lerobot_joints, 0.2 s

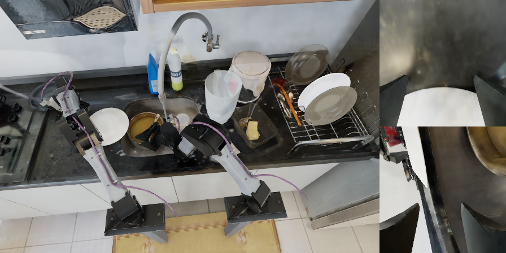R joints 46 142 66 58 -12 87, 345 226 177, 50 82 -30, -16 -25 -96, 54. L joints 28 149 132 -55 -19 -44, 470 520 193, 11 43 -90, 97 -25 0, 86. Camera -164 17 1087, 52 -2 -85, -9 -100 -3
{"right_j1.pos": 45.5, "right_j2.pos": 141.6, "right_j3.pos": 66.2, "right_j4.pos": 57.8, "right_j5.pos": -12.3, "right_j6.pos": 86.6, "right_grip.pos": 62, "left_j1.pos": 28.1, "left_j2.pos": 148.8, "left_j3.pos": 132.1, "left_j4.pos": -54.7, "left_j5.pos": -18.9, "left_j6.pos": -43.7, "left_grip.pos": 99}

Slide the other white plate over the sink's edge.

{"right_j1.pos": 45.6, "right_j2.pos": 141.5, "right_j3.pos": 66.3, "right_j4.pos": 57.6, "right_j5.pos": -11.9, "right_j6.pos": 86.6, "right_grip.pos": 63, "left_j1.pos": 28.0, "left_j2.pos": 148.9, "left_j3.pos": 131.9, "left_j4.pos": -55.2, "left_j5.pos": -18.4, "left_j6.pos": -43.3, "left_grip.pos": 100}
